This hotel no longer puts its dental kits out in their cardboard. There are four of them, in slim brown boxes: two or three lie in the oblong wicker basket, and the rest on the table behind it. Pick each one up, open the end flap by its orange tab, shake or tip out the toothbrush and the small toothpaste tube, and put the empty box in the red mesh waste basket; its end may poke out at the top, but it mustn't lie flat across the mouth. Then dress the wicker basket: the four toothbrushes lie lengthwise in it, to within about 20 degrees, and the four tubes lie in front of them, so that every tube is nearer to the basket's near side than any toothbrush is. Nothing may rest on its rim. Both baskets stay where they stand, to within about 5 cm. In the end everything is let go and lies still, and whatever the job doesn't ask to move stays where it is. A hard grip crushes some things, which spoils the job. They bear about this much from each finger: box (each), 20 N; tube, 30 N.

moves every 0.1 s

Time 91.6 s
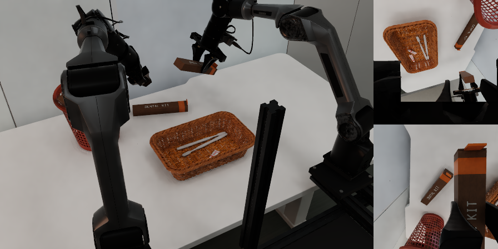C539 R506663525467594499564521426035 L467636470535580548451472583049

R498491482489520504500 L523489501501485478500
R498491483493516506500 L523488501501485478500
R498491483497514508500 L524488501502485478500
R497490484505510510500 L525488500501485478500
R496490485510507511500 L525488501501485478500
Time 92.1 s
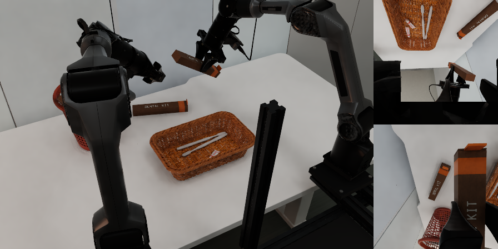C539 R507658520459591504542523412035 L476634470545568558427491568049

R496489486515504512500 L525487501501486478500
R496489487518502512500 L525487501501486478500
R497490487521500512500 L524488500501485478500
R497490488522500511500 L524488500501485478500
R497489488523500511500 L516489500501490484500
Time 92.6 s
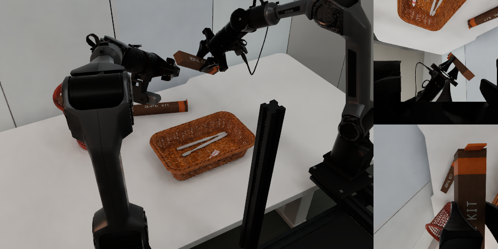C539 R507653515446579529533552421035 L485632471549556567415512552049

R497489489523500510500 L509490500501494491500
R498488489523499509500 L504492500501498496500
R499488489523499509500 L503494499501499497500
R499488489524499508500 L503494498
R499488489525499507500 L503495498
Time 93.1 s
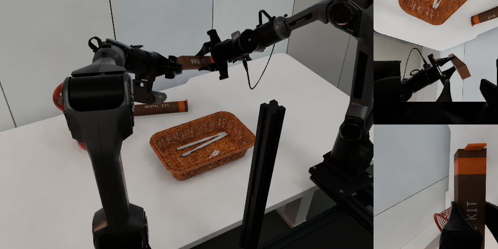C539 R506649511436558550524577441035 L486631471549553569414516548049

R500488489525499506500 L502495498
R501488489524500506500 L502497499
R501491492517500504500 L501499499
R501492493516500504500
R502493493515501503500
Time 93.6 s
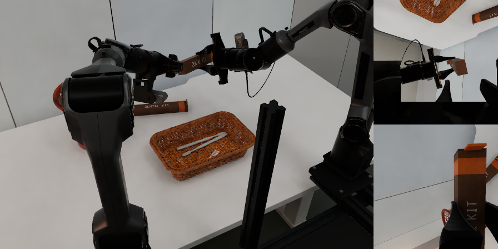C539 R506644508432538563517592464035 L486630471549552570414517548049

R502494492515501503500
R501496492515501502500
R502498492515501501500
R502499492515501501500
R502501494512501500500
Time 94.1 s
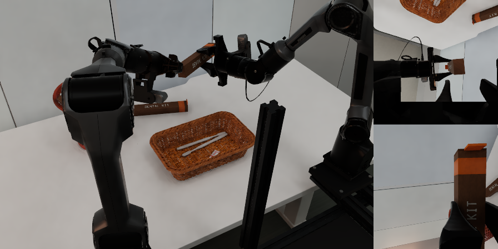C539 R506640505431520570512598483035 L486630471549552570414517548049

R502503496507501499500
R501505498504500498500
R501506498502500497500
R501507498
R501507498501500497500
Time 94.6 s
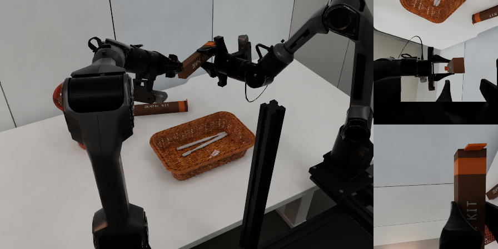C539 R506640505432517571512599488035 L486630471549552570414517548049

R501506498
R501504499
hold
hold
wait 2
L508508510
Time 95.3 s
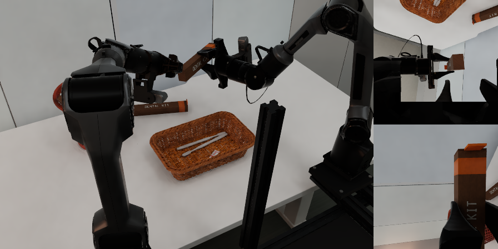C539 R506641504432518571513598488035 L487630471549552570414517548049

L515515519500501500500
L517518522
L516519524500501500500
L514516523
L514513521
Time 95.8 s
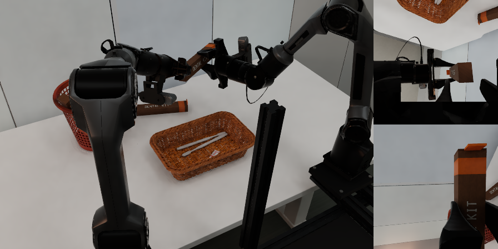C539 R506641504432518571513598488035 L492636477551552569415517550049

L511510516
L509508514
L507508513
L507507512
L507507511
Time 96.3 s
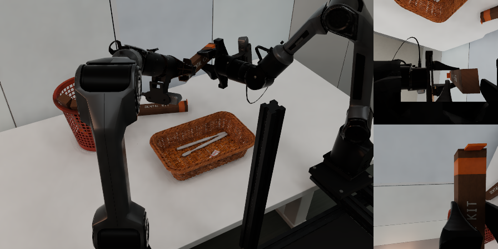C539 R506641504432518571513598488035 L496639482551552569415517550049

L507506510
L507507510500501500500
L506507510
L505505508
L503503505
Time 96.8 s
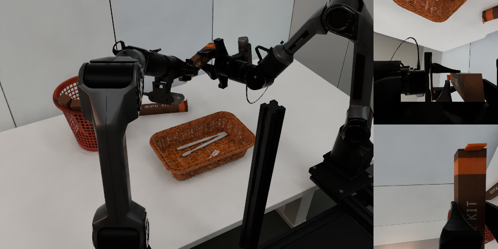C539 R506641504432518571513598488035 L497641484551552569415517550049

L503502504
L502502504
L502502504
L502502503
L502502502
L501502501
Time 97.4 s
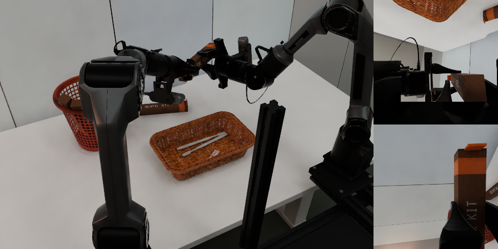C539 R506641504432518571513598488035 L498641485551552569415517550049

hold
hold
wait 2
L500500500500500500495
L500500500500500500495
L500500500500500500492
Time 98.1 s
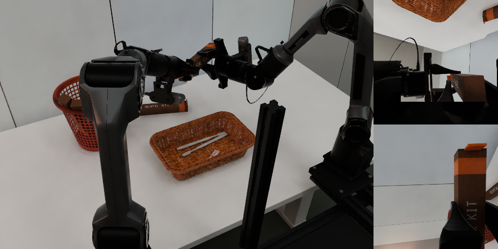C539 R506641504432518571513598488035 L498641485551552569415517550045

L500500500500500500492
L500500500500500500492
L500500500500500500492
L500500500500500500492
L500500500500500500492
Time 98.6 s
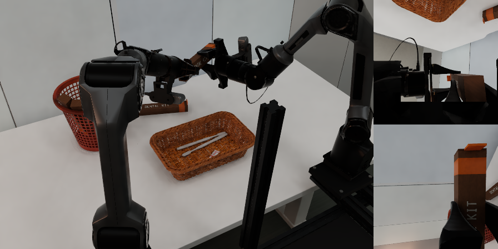C539 R506641504432518571513598488035 L498641485551552569415517550030

L500500500500500500492
L500500500500500500492
L501500500500500499494
hold
hold
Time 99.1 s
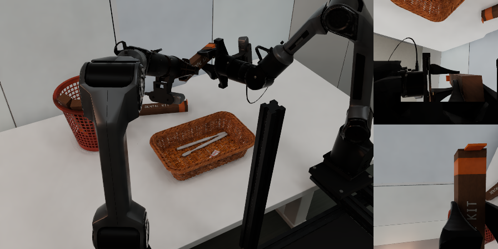C539 R506641504432517571513598488035 L497641486550551569415516550024

hold
L501500499499500500507
R500500500499500500521
R500500500499500500521
R499500500499500500512
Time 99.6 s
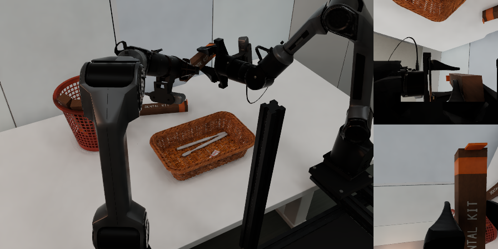C539 R506641504432517571513598488054 L497641486550552569415517549024

R500500500
hold
hold
R509497491
R518495482
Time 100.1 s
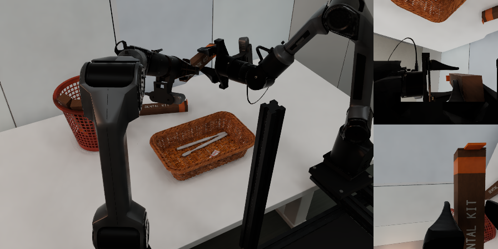C539 R508642503432519571513598487054 L497641486550552569415517550024

R522499483500497500500
R521501490501494501500
R517506502500490502500
R514509509500487503500
R512511513500485504500
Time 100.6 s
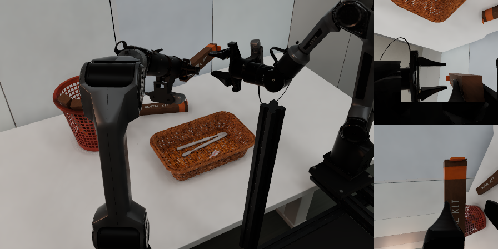C539 R515644502425519564513598486054 L497641486550552569415517550024

R510514513500483503500
R507515515500485502500
R505514517499487502500
R502508520500492502500
R501502523501495502500
